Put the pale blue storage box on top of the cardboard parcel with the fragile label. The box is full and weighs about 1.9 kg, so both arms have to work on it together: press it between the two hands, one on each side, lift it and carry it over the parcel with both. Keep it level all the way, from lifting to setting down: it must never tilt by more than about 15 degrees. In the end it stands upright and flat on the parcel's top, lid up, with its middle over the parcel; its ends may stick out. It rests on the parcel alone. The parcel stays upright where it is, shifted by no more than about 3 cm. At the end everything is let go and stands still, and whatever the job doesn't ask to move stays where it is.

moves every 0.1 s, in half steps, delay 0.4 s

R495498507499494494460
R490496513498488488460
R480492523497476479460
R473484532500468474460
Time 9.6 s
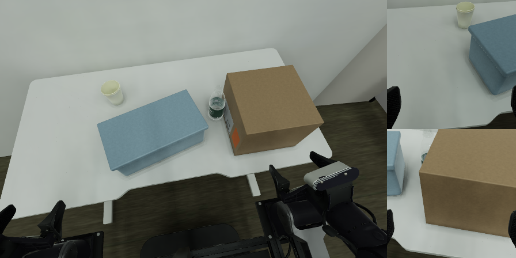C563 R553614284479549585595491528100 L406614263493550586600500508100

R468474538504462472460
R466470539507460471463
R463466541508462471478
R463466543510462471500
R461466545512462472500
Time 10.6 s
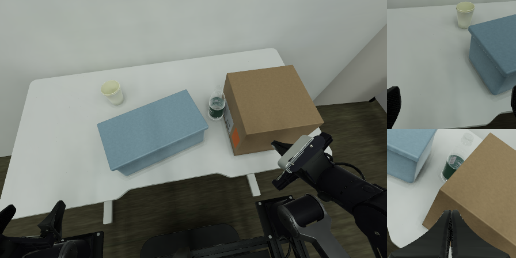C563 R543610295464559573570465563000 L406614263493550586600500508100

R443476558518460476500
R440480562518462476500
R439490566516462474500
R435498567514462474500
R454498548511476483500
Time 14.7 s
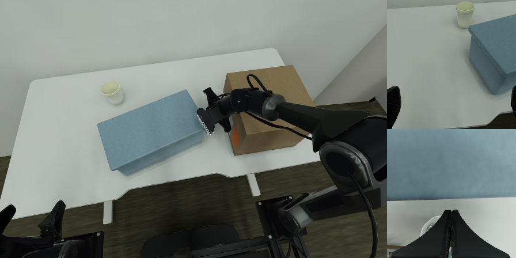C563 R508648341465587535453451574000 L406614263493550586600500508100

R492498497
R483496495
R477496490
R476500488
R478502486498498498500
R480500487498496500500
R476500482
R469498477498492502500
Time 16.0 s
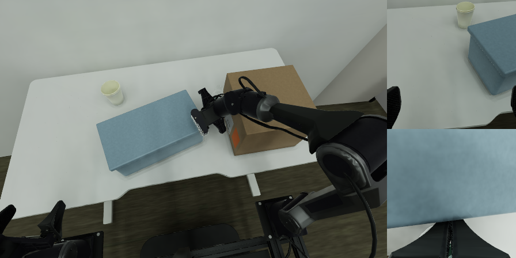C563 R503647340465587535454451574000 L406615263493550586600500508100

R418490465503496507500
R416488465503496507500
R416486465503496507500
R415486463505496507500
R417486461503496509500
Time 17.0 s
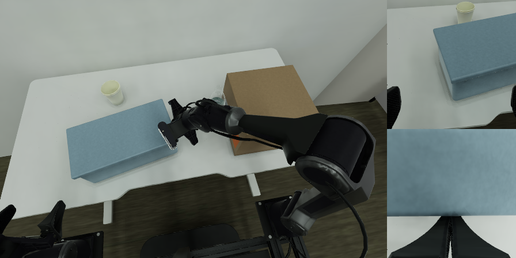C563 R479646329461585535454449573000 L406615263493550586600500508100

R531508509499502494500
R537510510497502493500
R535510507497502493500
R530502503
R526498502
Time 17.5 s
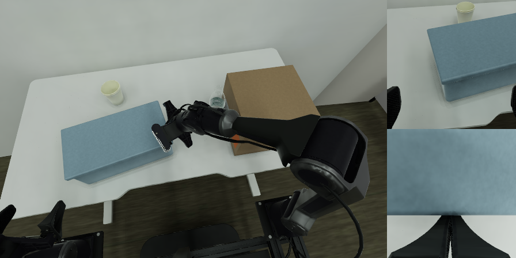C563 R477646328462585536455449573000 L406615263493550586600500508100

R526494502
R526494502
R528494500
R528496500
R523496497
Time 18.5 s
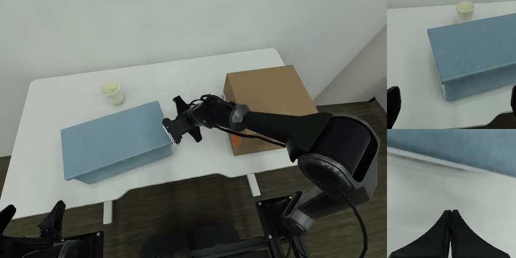C563 R484646332464586535454450574000 L406615263493550586600500508100

R509500495
R505500497
hold
hold
hold
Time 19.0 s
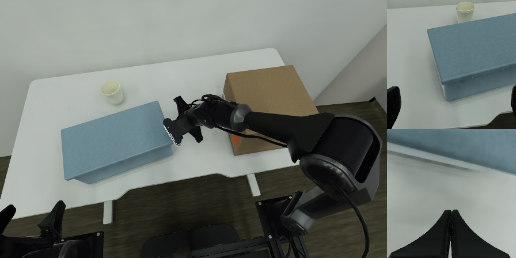C563 R485646332464587535454451574000 L406615263493550586600500508100

hold
R501496508498506502540 L498498516495498505500
R500492514495512507540 L495498532488498510500
R498484528492522513540 L482500554481496515500
R494478540489530519540 L473498571479496515500
R493482533491526517540 L477494559488498512500
R495488534489526517540 L467498558491498509500
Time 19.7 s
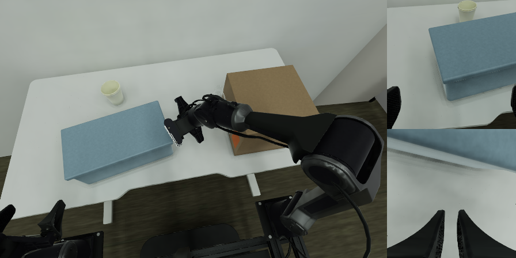C563 R486646331465587534454452575020 L405615263490552585599502510100

R495490536489526517524 L457506558489498506500
R495490536489524517510 L455506554489496504500
R494490538489526517500 L446512550490496502500
R494490540489526519500 L436516547490496502500
R492492537489526519500 L438516545491498503500
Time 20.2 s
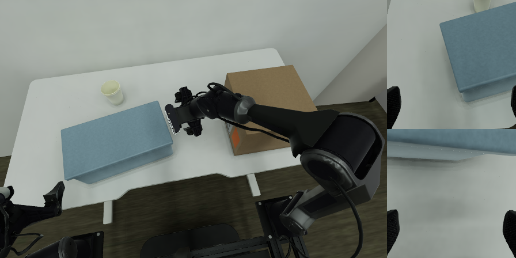C563 R486642338462585536475453585098 L399617275483564575598513512100

R494494540489526519500 L439520543494502501500
R494496540489526519500 L435526541494500497500
R494496538489524519500 L436526535494500499500
R492500537489526519500 L438532535494502497500
R492502539489526519500 L436538535494504497500
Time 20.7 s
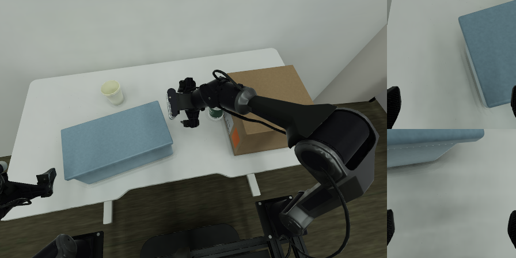C563 R486640344459583537493456590099 L388622283480571567598515514100

R492504537489524519500 L441538531494504497500
R493510535489526519500 L444544534496508497500
R491516535487526518500 L448552537495510495500
R491516533489526519500 L454550533495512495500
R490524529487526518500 L464556537495514495500
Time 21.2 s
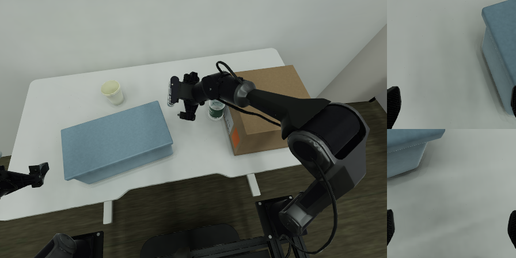C563 R486640350456582537513464593099 L376631289484577562599512510100

R490532523485526518500 L472562540495518495500
R491534521486524514500 L476560539497518495500
R490546511484524512500 L488562541497520495500
R490554500482524511500 L499562544497522495500
R490558497480522509500 L504560543495522495500
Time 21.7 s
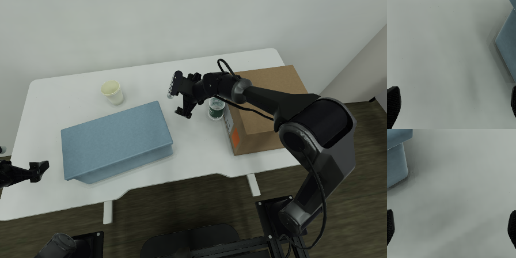C563 R485645353454581536531476592099 L368644295493582557600507501100

R494542497487516506500 L503538531498516498500
R495538493489512504500 L506530525498512498500
R496536489491510503500 L511528524500512498500
R494538487492510501500 L511528524498512498500
R494538487492508501500 L509524522500510498500
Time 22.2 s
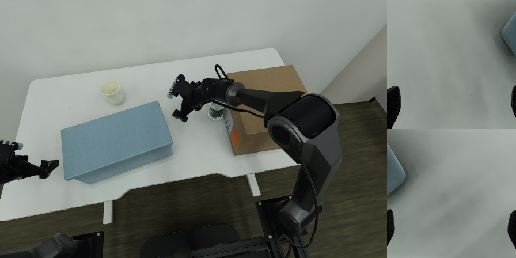C563 R484654353454582533546491588099 L366657302505584553599503486100

R496532489494508501500 L507520519500508498500
R495526491494506501500 L507516517500506500500
R495524493496506499500 L506514515500506500500
R495522493496506499500 L506512515
R495524493496506499500 L506512513500506498500
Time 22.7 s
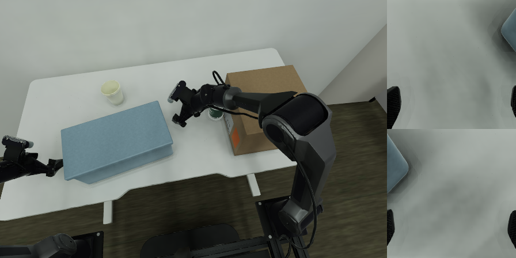C563 R484661350455584529551498586099 L368664306510585551597502478100

R497522493 L506512513
R496518497 L504508511
R496512499 L505504509
R496508501 L503500509
R496508501 L501500506
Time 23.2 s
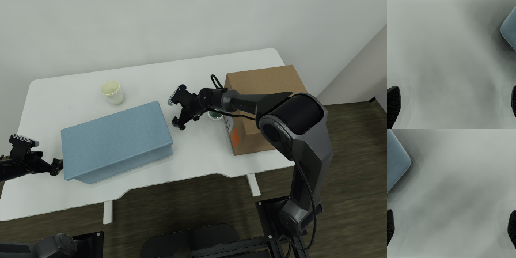C563 R484664348456585528554501584099 L369666307512586550597502474100

R496508501 L501500506
R496508501 L501500506
R498506502 L501500506
R498504500 L501500504
hold
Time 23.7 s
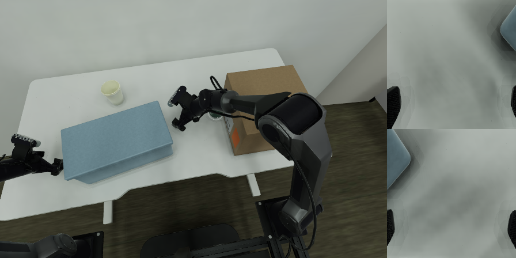C563 R484664348456585528554501584099 L369667308513586550596501473100

hold
hold
hold
R487498494 L521498505
R471494490498500502500 L541494510498502498500
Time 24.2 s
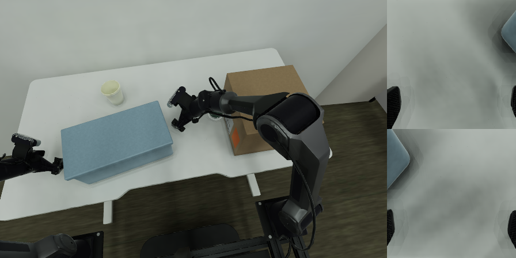C563 R483665348456585528554500584099 L369667309513585550596501474100

R461492488 L545496511
R461490490 L542496506
R471488493 L530494503498498498500
R479488495 L522490499501498496500
R479472493502496502500 L522478499501498494500
R479454493501498504500 L522464499501498492500
R477440494505498509500 L524456500502496490500
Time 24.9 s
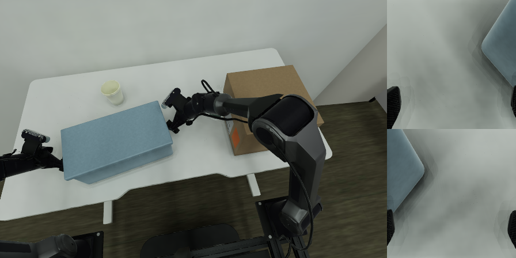C563 R478665346456585528556502583099 L375667312514586549596501471100

R474426496506500511500 L524454502503498490500
R472416498508500513500 L526450504505498491500
R472408500510502516500 L525444506508498489500
R471408506510504516500 L527448508508496487500
R470412512511506518500 L527456510508496485500
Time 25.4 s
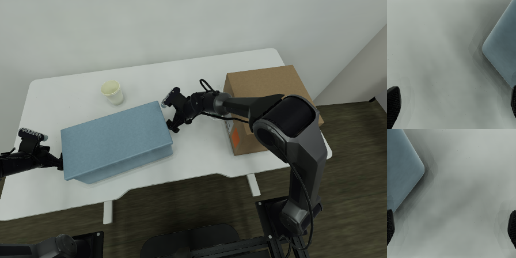C563 R479663346457586528556501583099 L375664311512586549596502473099

R467416515511506518500 L524462512508496485500
R465418517511506518500 L524464512508496487500
R465418517511506518500 L524464512508496487500
R465418517511506518500 L524464512508496487500
R461410516511504518500 L524452512506496487500
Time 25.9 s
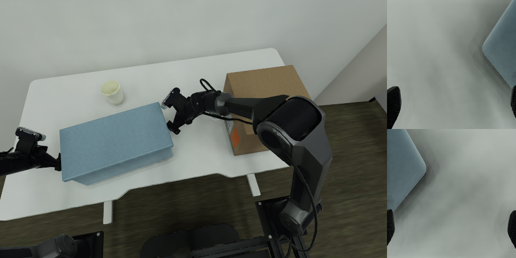C563 R480662343458587526555501584099 L375661310511587549596504472099

R460414510508502513500 L527444510506498489500
R461422502506500513500 L533446509504500488500
R460428496506500513500 L538454506504502486500
R462442494504500513500 L540468506502504486500
R464452495504500513500 L540480506502506486500
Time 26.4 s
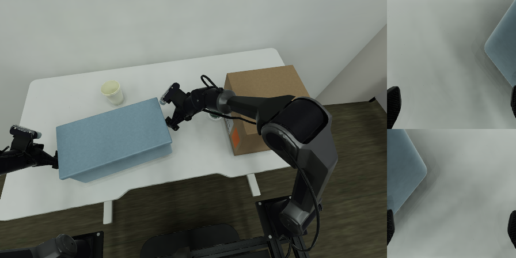C563 R478656345456585529555500583099 L374657311509585552597505475099

R463458492504500513500 L540486506500506486500
R462460494504500513500 L538486506502506486500
R462460494504500513500 L537486508502504486500
R462460494504500513500 L537486508502504486500
R462460494504500513500 L537486508502504486500
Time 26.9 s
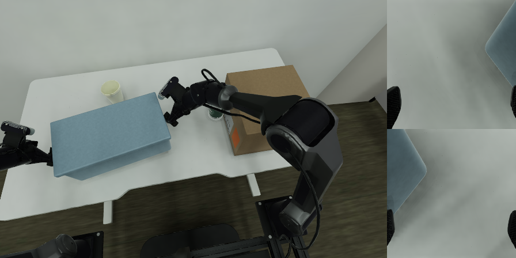C563 R478651346456585529555500583099 L374651311508584553597506477099

R462460494504500513500 L537486508502504486500
R464436497508502515500 L535464507504504486500
R464412499510502516500 L534442505506502487500
R464384499511504518500 L531416507508500489500
R464368500511504520500 L527400508510498489500
R468358499511504520500 L527390510511496492500
R470356495511504522500 L527384510513496492500
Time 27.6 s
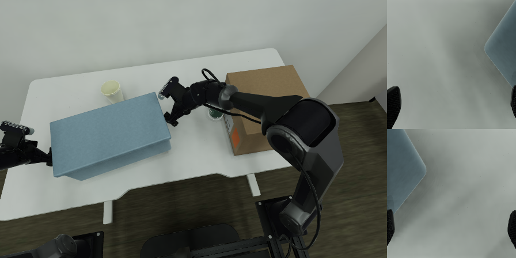C563 R478650346456585530555499583099 L374650311508584553597505476099

R481350495513506522500 L532376513515494492500
R490346497513506522500 L540368518517494493500
R508352501513508522500 L551370524519494493500
R522360503513510522500 L562374530521494493500
R542376506513512522500 L577384538523496493500
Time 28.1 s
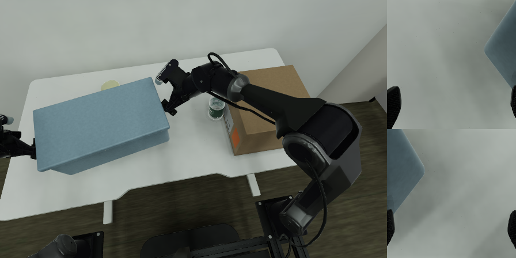C563 R479629347454582535556497582099 L375629311506581558597508478099

R556388506513512520500 L588388544525498494500
R560410507513512518500 L592404548525500494500
R560430503511512518500 L587414550525500494500
R540448500507508517500 L570426547525498494500
R541460498506508515500 L567426553529498492500
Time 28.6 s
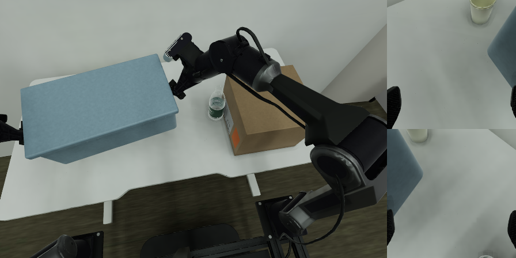C563 R488610348453578542561494579099 L383611315505577563598510480099

R547464499508510515500 L572424560531498493500
R535468499506508515500 L562424558533498493500
R540470502508510515500 L567426563534498491500
R546474503508510515500 L575428568534500489500
R544476503508510515500 L572428570534500487500
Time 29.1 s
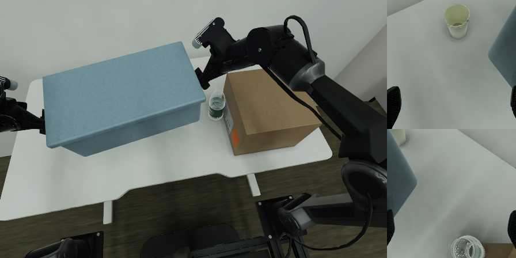C563 R505603349456575549567491574099 L399606319508577563596510476099

R548474503508510515500 L580428573535502485500
R552476504506512513500 L586424574537502483500
R548476503506512513500 L582422573537500481500
R550478502504512513500 L586420572538500479500
R555482498502510514500 L592416575540502480500
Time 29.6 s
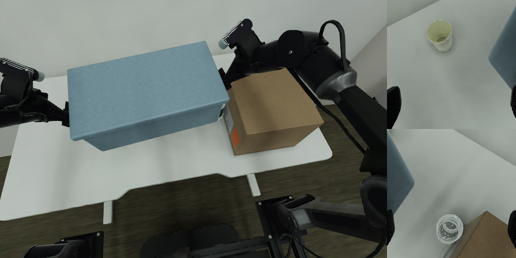C563 R519603349459574553572491569099 L411604324511576564595511471099

R549486497502510514500 L590414572540502480500
R549486495502510512500 L594412571540504478500
R552488494500510512500 L598410572538506475500
R548488493500508512500 L595410569538506475500
R550488493500508512500 L601406568540506474500
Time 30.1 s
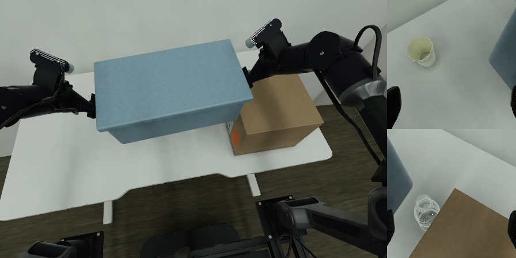C563 R535602349463572558577489562099 L425604330515574565593511466099

R552490494500508514500 L607404567540506474500
R546490493500508514500 L603402564540506474500
R546490493500508514500 L608400563539508472500
R548490493500508514500 L612398562539508470500
R523490493500504514500 L591398550539506472500
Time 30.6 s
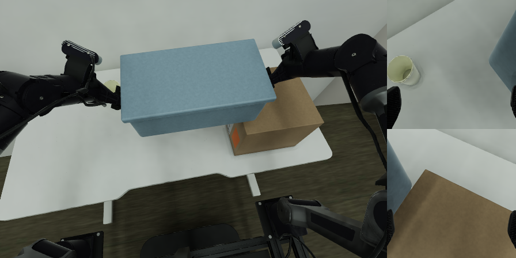C563 R550602348467571562582489556099 L439604337520573566592510461099

R515492494500502514500 L584400545539506472500
R521492495500502514500 L594396547539508470500
R539492494500502514500 L613392552539510470500
R523494495498500514500 L596394545537508469500
R512494500498498514500 L589394538537506469500
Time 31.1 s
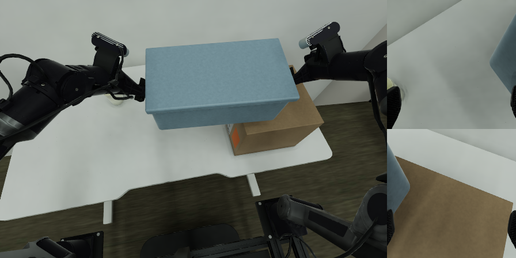C563 R564601347472570566586488549099 L452604343524571566590509458099

R518492501500498514500 L597392539537508469500
R534492501500500516500 L617388542537510467500
R520490501500500516500 L602392532535510469500
R510490502500498516500 L591396524533508469500
R516492502502498516500 L599392525533510469500
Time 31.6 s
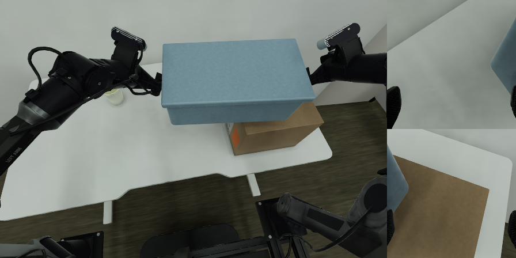C563 R574601347476569568588487545099 L463604348527570567589509456099

R532492503502498516500 L619388530535512467500
R517492505502498516500 L604390524533510467500
R506492503502496516500 L593394516531510466500
R510496503502496516500 L599394517531510468500
R523498506502496516500 L614392522533510467500
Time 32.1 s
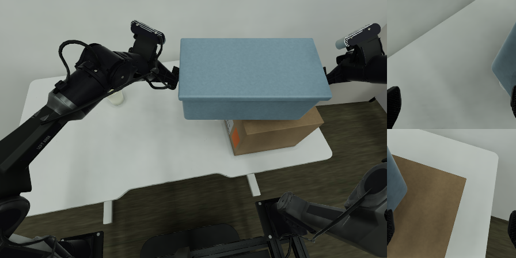C563 R586601347479569570590486541099 L474603353529568567588508453099

R511496506502494516500 L601392515533510467500
R507498507502494516500 L598398509533510467500
R503502507504494517500 L598396509533510467500
R495508505503494519500 L590400510533510467500
R487514504501492518500 L582406504531510466500
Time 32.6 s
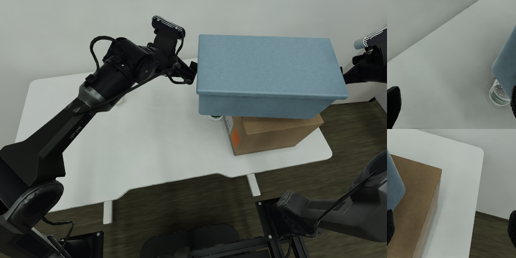C563 R597602347483568571592484537099 L485604357531567567587508452099

R475526504499490518500 L572426503529510468500
R469536503499490518500 L566436504531510472500
R467536503499492518500 L562438503531510472500
R467528501497492518500 L562438503528512474500
R467520501497492518500 L562432501528512474500
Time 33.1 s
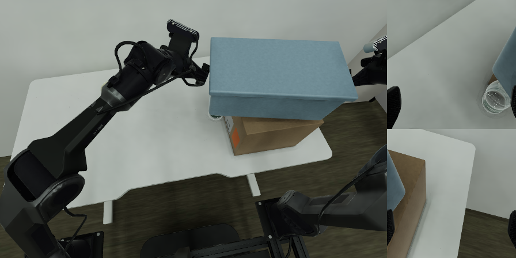C563 R603604347484568572592484536099 L492607358532567567587507451099

R467514501499492518500 L562422503528512474500
R465514501499492518500 L560426503528512476500
R465516501497492518500 L560428503528512476500
R466518499497492518500 L561432501526512478500
R464518499495492517500 L559438501525514480500
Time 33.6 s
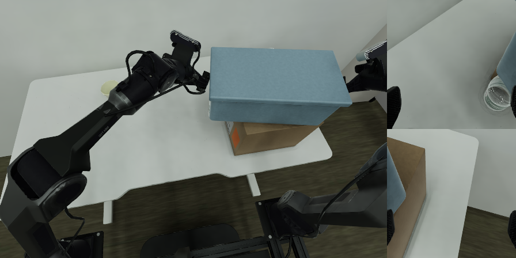C563 R604610347483569571591483538099 L492614358530569566587508452099

R464520499495490517500 L559444501523514479500
R464522499495490519500 L559446501523514481500
R464520497495490519500 L557444501523514481500
R464520497495490519500 L557446501523514481500
R464520497495490517500 L557446501523514481500
